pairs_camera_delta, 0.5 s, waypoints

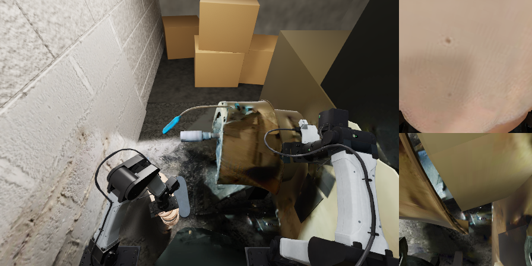R 346 84 635, -1 26 96, 100 5 0, 98. L -181 407 928, -4 67 74, 93 -24 27, 92. Camera 1170, 3 -66 -75

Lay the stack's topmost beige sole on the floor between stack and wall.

L: position x=-186 y=+6 z=-4 rotation rx=+0.3 ry=+7.7 rz=+8.1 grip=-41
